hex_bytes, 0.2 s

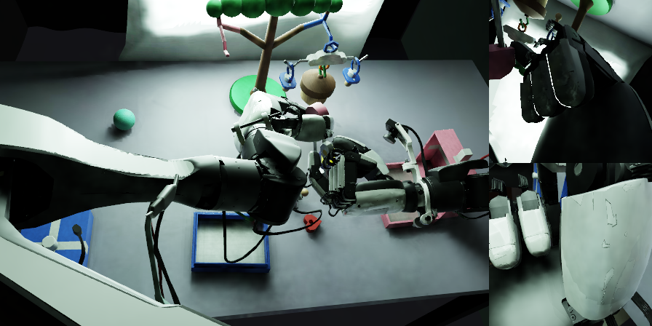R 199 553 406, -55 18 82, 83 -1 56, 34, tips 14 101 78, 14 41 83, 21 74 13, 40 72 5, 56 71 -7. L 171 508 435, 83 1 56, -52 42 75, 36, tips 25 -100 79, 27 -38 81, 20 -73 15, 36 -72 4, 53 -71 -8. Camera 702, 9 83 55, 99 -11 0

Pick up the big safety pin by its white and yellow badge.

7FA8017FB80780D807FFF81775E7D980F89E7C68008008008008008008008008007F88028087F17F580BFFF800800800800800800800800800800800800800800800
